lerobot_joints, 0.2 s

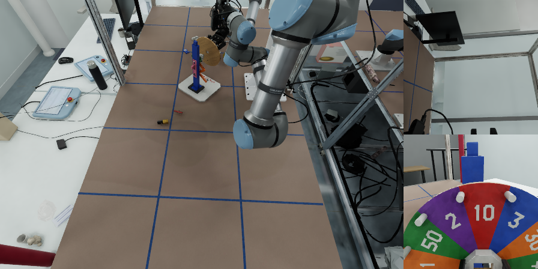R joints 15 -79 105 -9 70 21, 379 -91 226, 55 75 -36, 80 -60 -2, 44. L joints -25 -116 -126 -158 -87 -103, 337 9 532, 35 -94 -5, -3 -7 100, 18. Camera 383 1114 1006, 2 -57 -82, -100 -4 0
{"right_j1.pos": 15.2, "right_j2.pos": -79.2, "right_j3.pos": 105.1, "right_j4.pos": -9.4, "right_j5.pos": 70.5, "right_j6.pos": 20.6, "right_grip.pos": 50, "left_j1.pos": -24.6, "left_j2.pos": -115.6, "left_j3.pos": -126.1, "left_j4.pos": -157.8, "left_j5.pos": -87.3, "left_j6.pos": -102.9, "left_grip.pos": 21}

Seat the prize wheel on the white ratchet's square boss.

{"right_j1.pos": 14.0, "right_j2.pos": -73.5, "right_j3.pos": 98.8, "right_j4.pos": -1.4, "right_j5.pos": 66.5, "right_j6.pos": 18.8, "right_grip.pos": 4, "left_j1.pos": -24.6, "left_j2.pos": -115.6, "left_j3.pos": -126.1, "left_j4.pos": -157.8, "left_j5.pos": -87.3, "left_j6.pos": -102.9, "left_grip.pos": 21}
